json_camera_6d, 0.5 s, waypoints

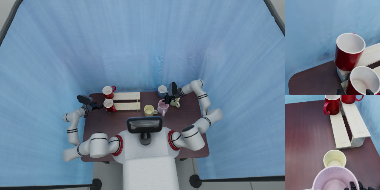R 164 43 1303, -56 34 75, 10 -88 47, 6. L -342 74 1310, 26 -18 95, 93 32 -20, 52. Camera 1387, -1 -46 -89
{"right": {"position": [0.164, 0.043, 1.303], "rotation": [-0.820, -0.335, -0.463, 0.097, -0.880, 0.465], "gripper": 0.006}, "left": {"position": [-0.342, 0.074, 1.310], "rotation": [0.270, -0.930, -0.247, 0.927, 0.321, -0.195], "gripper": 0.052}}

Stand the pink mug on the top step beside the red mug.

{"right": {"position": [0.034, -0.001, 1.328], "rotation": [-0.742, -0.582, -0.333, 0.442, -0.798, 0.409], "gripper": 0.000}, "left": {"position": [-0.356, 0.089, 1.296], "rotation": [0.231, -0.953, -0.198, 0.953, 0.263, -0.153], "gripper": 0.063}}
